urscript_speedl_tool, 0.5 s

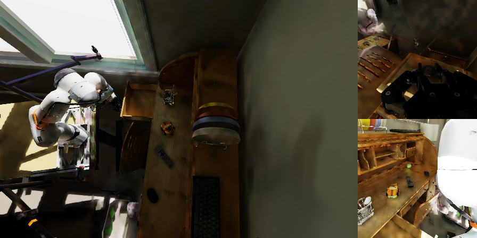R -516 1389 488, 36 83 -42, 6 43 90, 33. Camera 1270, 0 96 28, 100 0 0

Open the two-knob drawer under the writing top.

speedl(in_tool([0.011, -0.001, -0.006, 0.00, 0.01, 0.00]), a=5)
rq_move(255)
